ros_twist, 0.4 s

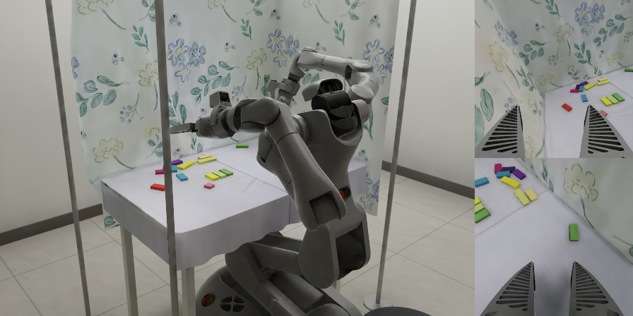R 602 -359 129, 27 33 -90, 76 -64 0, 70. L 266 317 309, 93 -4 -37, -15 -95 -26, 119. Camera -963 1163 765, 72 -61 -34, -65 -76 0

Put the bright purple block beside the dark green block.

right_twist: {linear: {x: 0.001, y: -0.014, z: -0.002}, angular: {x: -0.01, y: 0.02, z: -0.03}}
right_gripper: {position: 0.071}
left_twist: {linear: {x: 0.000, y: 0.000, z: 0.000}, angular: {x: 0.00, y: 0.00, z: 0.00}}
left_gripper: {position: 0.119}
